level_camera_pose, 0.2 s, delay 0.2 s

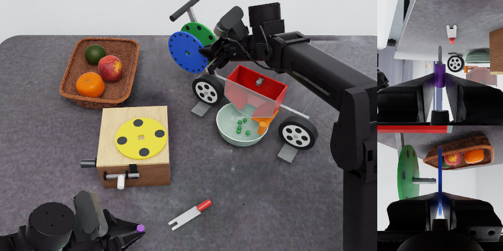R 44 540 674, -73 46 50, -56 1 -83, 5. L -89 646 262, 80 46 39, -44 1 90, 14. Camera 753, 1 78 63, 100 -1 0
R511635419427546550444501417005 L478661315580546539456501590014

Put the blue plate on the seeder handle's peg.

R513635421427546551443501418000 L478661316580546539456500590000
